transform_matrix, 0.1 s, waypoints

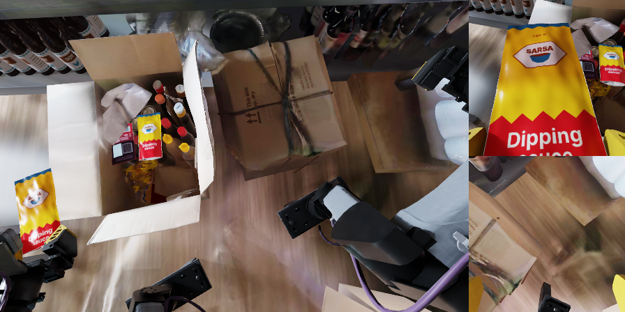R 89 -460 640, 21 -41 -89, -90 -43 -1, 93. L 246 348 523, 81 -13 -58, -18 -98 -4, 80. Camera 97 -30 1026, 20 -10 -97, -49 -87 -1
right matrix: 0.376 -0.904 0.205 0.089 -0.804 -0.428 -0.413 -0.460 0.461 -0.010 -0.887 0.640; gripper: 0.093
left matrix: 0.561 -0.184 0.807 0.246 -0.141 -0.982 -0.126 0.348 0.816 -0.043 -0.577 0.523; gripper: 0.080

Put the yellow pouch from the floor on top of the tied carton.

right matrix: 0.384 -0.901 0.203 0.089 -0.798 -0.435 -0.418 -0.459 0.464 -0.001 -0.886 0.640
left matrix: 0.563 -0.270 0.781 0.246 -0.170 -0.963 -0.210 0.266 0.809 -0.015 -0.588 0.548; gripper: 0.069
